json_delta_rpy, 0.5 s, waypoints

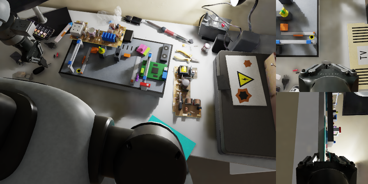R 49 -336 2, 95 31 -6, 6 1 100, 28. L 317 220 150, -1 -16 -99, -100 5 0, 0. Camera -36 -206 865, 39 7 -92, 17 -99 0

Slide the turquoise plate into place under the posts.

{"right": {"position": {"x": 13.9, "y": 2.6, "z": 0.1}, "rotation": {"roll": -0.1, "pitch": -0.3, "yaw": -0.2}, "grip": 0.28}, "left": {"position": {"x": 0.0, "y": -0.1, "z": -0.1}, "rotation": {"roll": -0.1, "pitch": 0.0, "yaw": 0.1}}}
